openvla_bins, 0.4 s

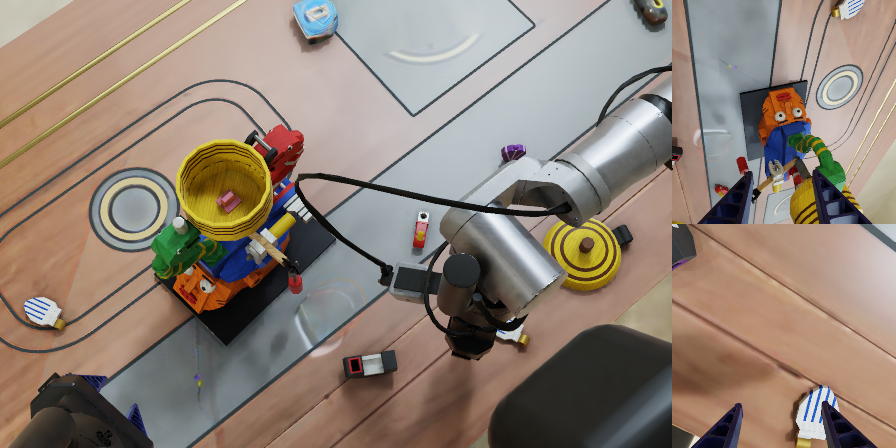R 171 129 1171, -3 36 93, 29 -89 35, 50. L -218 172 922, -6 -12 99, -71 -69 -12, 39. Camera 1201, 0 -34 -94

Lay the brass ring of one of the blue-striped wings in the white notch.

144 122 130 126 145 144 124 128 128 128 128 128 128 93
